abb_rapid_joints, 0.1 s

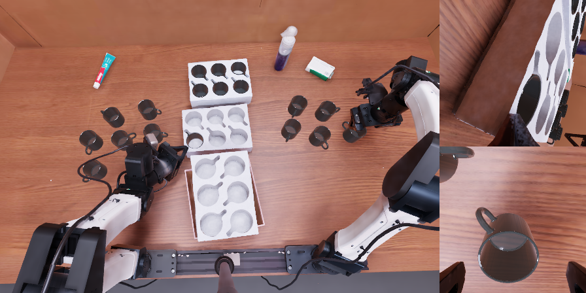R joints -23 117 94 -61 0 -30, 377 -417 86, 8 -4 -100, 11 -99 5, 73. L joints -8 84 18 29 26 -71, 314 131 67, 65 -54 -53, 40 -35 85, 0. Camera 64 30 795, 33 -1 -94, -2 -100 0
T_ROB_R: MoveAbsJ [-23.4,117.2,93.8,-61.3,0.0,-30.0], vmax, fine, tool0;
T_ROB_R: g_MoveTo 72.9;
T_ROB_L: MoveAbsJ [-7.8,83.8,18.0,29.2,26.5,-71.2], vmax, fine, tool0;
T_ROB_L: g_MoveTo 0.0;

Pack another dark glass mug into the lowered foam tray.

T_ROB_R: MoveAbsJ [-23.2,122.3,94.5,-61.8,-0.2,-30.3], vmax, fine, tool0;
T_ROB_R: g_MoveTo 74.2;
T_ROB_L: MoveAbsJ [-7.7,84.1,18.2,27.6,26.3,-71.1], vmax, fine, tool0;
